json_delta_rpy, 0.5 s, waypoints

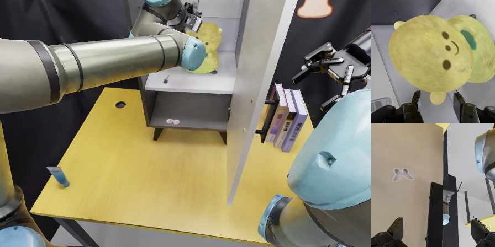R 278 -255 572, -24 75 -61, -93 -35 -6, 88. L 730 13 501, 71 -23 -67, -54 43 -72, 46. Camera -119 -4 896, 69 2 -73, 2 -100 -1

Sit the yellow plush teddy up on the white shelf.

{"right": {"position": {"x": 0.0, "y": -0.1, "z": -0.1}, "rotation": {"roll": 0.0, "pitch": 0.0, "yaw": -0.1}}, "left": {"position": {"x": -141.8, "y": 56.7, "z": 119.9}, "rotation": {"roll": 0.8, "pitch": 0.7, "yaw": 0.5}}}
